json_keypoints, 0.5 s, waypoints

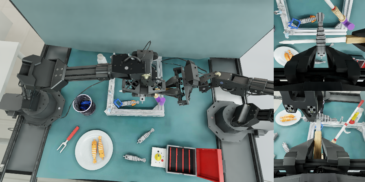R 66 -107 210, -11 91 -40, 99 13 1, 15. L 39 -30 225, 2 1 -100, 5 -100 -1, 20. Camera -175 -21 802, 36 2 -93, 7 -100 1
{"right": {"points": [79.8, -216.0, 258.1, 48.7, -109.2, 209.6, 83.4, -104.7, 209.9]}, "left": {"points": [37.0, -31.9, 344.5, 39.8, -50.0, 224.3, 37.9, -10.5, 224.8]}}

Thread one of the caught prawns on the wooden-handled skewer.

{"right": {"points": [79.8, -214.3, 259.3, 56.0, -106.3, 211.7, 75.8, -103.7, 211.8]}, "left": {"points": [36.7, -30.8, 346.7, 39.6, -56.9, 226.5, 37.3, -2.4, 227.0]}}
